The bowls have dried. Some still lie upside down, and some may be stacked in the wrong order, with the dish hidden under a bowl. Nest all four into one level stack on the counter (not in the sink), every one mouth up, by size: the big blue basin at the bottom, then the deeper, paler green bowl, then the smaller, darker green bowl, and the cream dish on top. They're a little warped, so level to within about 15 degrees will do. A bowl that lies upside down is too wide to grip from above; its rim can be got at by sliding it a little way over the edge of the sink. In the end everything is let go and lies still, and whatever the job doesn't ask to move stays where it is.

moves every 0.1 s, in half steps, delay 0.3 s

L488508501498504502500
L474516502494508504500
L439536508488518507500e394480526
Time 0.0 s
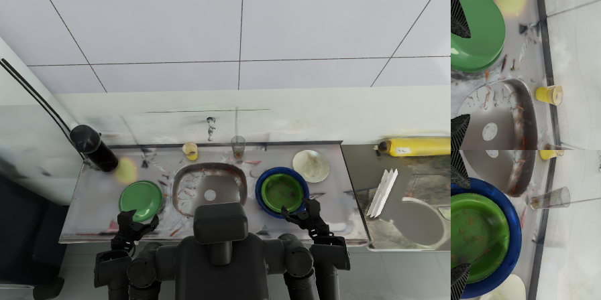C560 R565787343473558577595502531095e565745211 L397789332515560579598501481095e414748203

L415550511481528509500e365470542
L393564510477534513500
L385566515477534515500
L383570515475534515500
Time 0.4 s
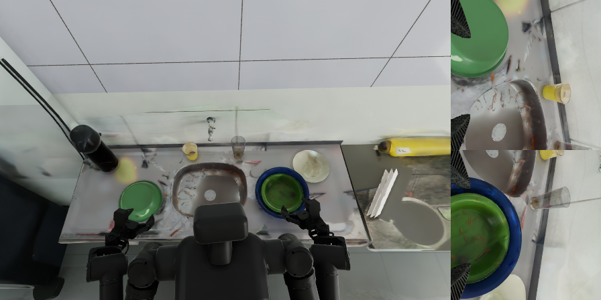C560 R565787343473558577595502531095e565745211 L390794333522565573596501471095e402746207

L387570513475534513500
L393566512477532513500
L399562510477530513500
L427546508483522509500
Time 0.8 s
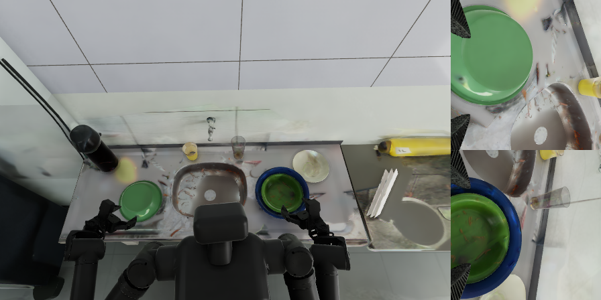C560 R565787343473558577595502531095e565745211 L368807335531578555585503447095e377739222

L451530507490514505500
L480516501494506502500
L492504500
hold
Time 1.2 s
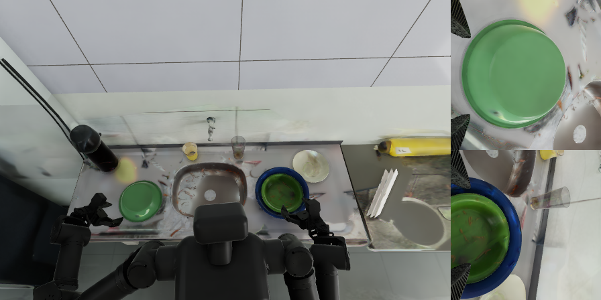C560 R565787343473558577595502531095e565745211 L352818337534586538573501432095e364734238

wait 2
L500514500
L500528502
L504554504
L508574506
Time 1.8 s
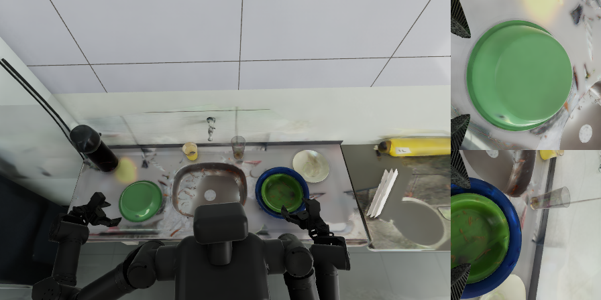C560 R565787343473558577595502531095e565745211 L350819338535587536572500431095e362733241

L515572511
L521560519
L534532538
L543514547
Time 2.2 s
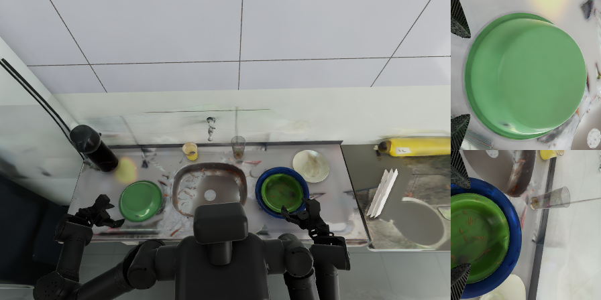C560 R565787343473558577595502531095e565745211 L351830338534587536572500431095e362735245

L558500564
L566498570
L574494575
L573494577
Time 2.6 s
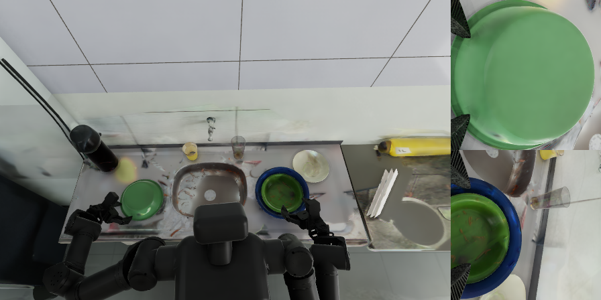C560 R565787343473558577595502531095e565745211 L357837345534587535573500431095e362738252

L575494579
L575494581
L575492581
L575492579
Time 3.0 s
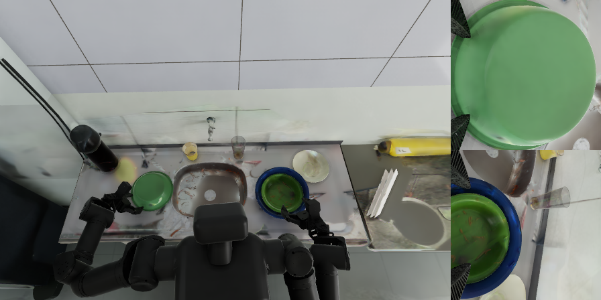C560 R565787343473558577595502531095e565745211 L370837358534587535572499431095e363743260

L564494566
L555494555
L532496534
L521496521
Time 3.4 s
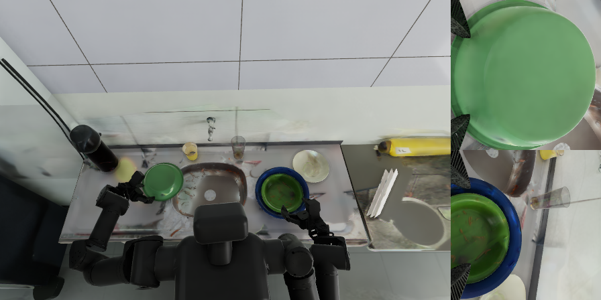C560 R565787343473558577595502531095e565745211 L384837372534587535572500431095e367750270

L508500506
L506502502
hold
hold
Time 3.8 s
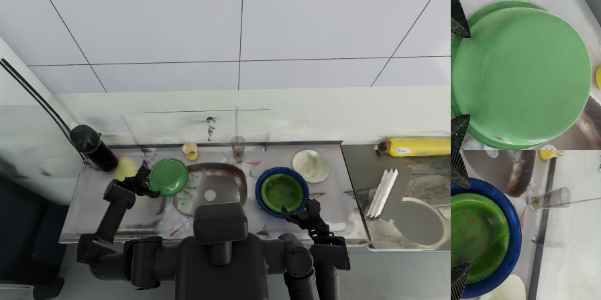C560 R565787343473558577595502531095e565745211 L389836379534587536572500431095e370753275

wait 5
R496506500496498498495 L494492496
R492512502492494496495 L491482491
R480522507485486489480e584490537 L483454491508492496500
R471534508477482485482e612498565 L480434493513482491500
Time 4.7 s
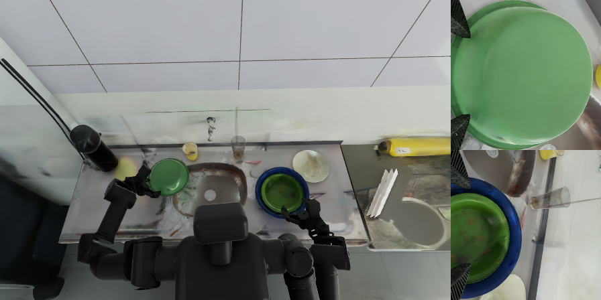C560 R565788342473558577595502531095e567745212 L390836378535587536572500431095e370753275

R463540508471474478469 L482420503523466483500
R461538514471474478476 L489410517532454476500
R463532520475474480471 L497424520538446468500
R465528522479476483480e569528648 L499438524540444464500
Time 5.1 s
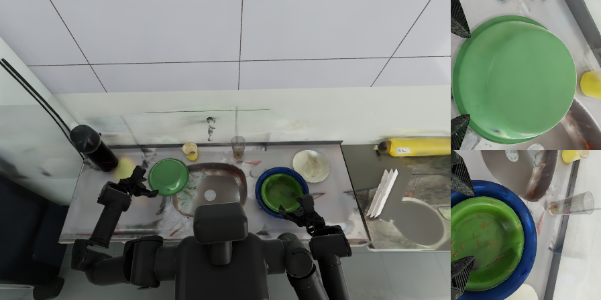C560 R561795342473571565592500539077e581745221 L388826378535582545578501438095e369753268

R471528520479478483480e559510648 L505456516540446460500
R477526519479478483488 L507458518541446458500
R481524523481480483489 L515468509539450452495
R485528519479482481493 L520468507539452450495
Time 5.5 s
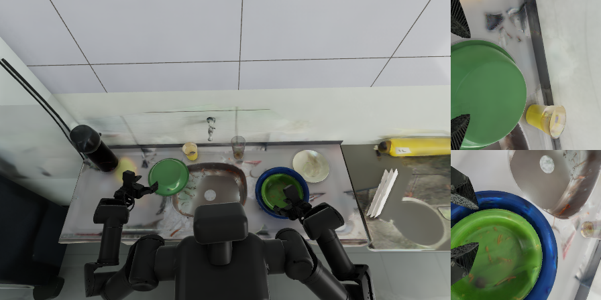C560 R554804342474586543585498553046e597751247 L387812384528557577595494470095e382765253

R487526515479484483500e528450628 L524476499533452446494
R491522517483486485500e511458609 L530480494531454444500e624518473
R497514518491490489500 L537482484530454442500e588500465
R493508516494492494500 L550496475524458439500
